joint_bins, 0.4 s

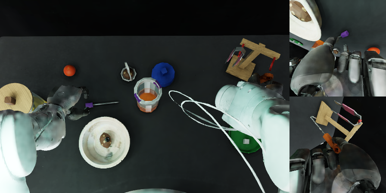R joints 132 2 -92 101 114 -53 19, 487 -361 155, 65 -13 -75, 49 83 27, 12, tips -47 -82 195, -47 -105 196, -26 -72 102, -8 -80 92, 10 -87 83. L joints 120 -9 -97 100 -7 -50 19, 450 216 54, 4 -25 -97, 99 15 0, 31, tips -45 77 193, -44 116 193, -23 77 100, -6 82 91, 13 89 80. Camera 243 18 951, 24 -1 -97, -3 -100 0

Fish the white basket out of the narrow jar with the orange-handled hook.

125 127 128 119 123 125 120 0 128 128 128 128 128 128 128 128 128 128 128 128 128 128 128 128 128 128 128 128 128 128 85 128 128 128 128 128 128 128 128 128 128 128 128 128 128 128
